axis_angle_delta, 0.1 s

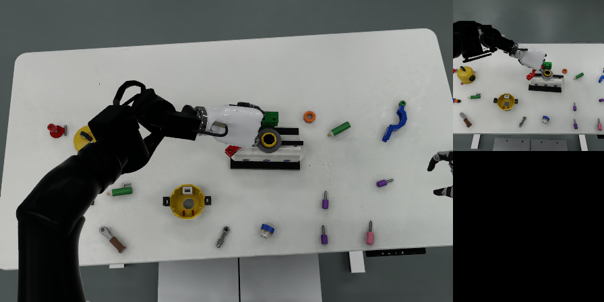R 336 -372 200, -7 64 -76, 99 15 4, 36, tips -42 122 189, -44 176 205, -49 122 151, -69 128 142, -89 134 133. L 468 -2 119, 21 -9 -97, -34 -94 2, 20, tips 37 100 198, 41 157 210, 44 111 155, 65 115 148, 87 119 142. Camera 158 27 959, 30 0 -95, 0 -100 0

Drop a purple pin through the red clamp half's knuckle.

right position: 0.2 0.5 -0.9; rotation: -0.88 -0.31 0.37 1.9; gripper: 3.4
left position: 0.1 0.0 1.1; rotation: -0.77 -0.19 0.61 0.4; gripper: 2.5; thumb: 0.0 0.1 0.0; index: 0.0 -0.1 0.0
